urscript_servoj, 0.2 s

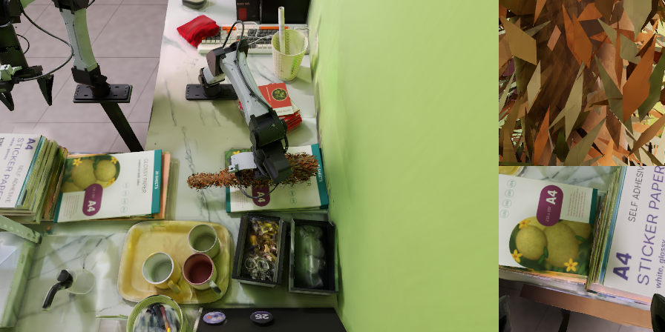R joints -15 67 84 -72 -15 -23, 271 -238 294, 60 10 -79, 21 -98 4, 94. L joints 25 126 111 -76 0 107, 383 391 86, -1 -1 -100, -99 -14 1, 42. Camera 828 345 1014, -45 0 -89, 0 100 0
servoj([-0.2695, 1.1705, 1.4641, -1.2557, -0.2606, -0.4081]) # right
rq_move(11) # right
servoj([0.4385, 2.1945, 1.9428, -1.3339, -0.0037, 1.8674]) # left
rq_move(145) # left

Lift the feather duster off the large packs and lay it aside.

servoj([-0.2900, 1.1147, 1.3920, -1.1667, -0.3532, -0.4996]) # right
rq_move(13) # right
servoj([0.4086, 2.0207, 1.8206, -1.3618, 0.0019, 1.8115]) # left
rq_move(203) # left
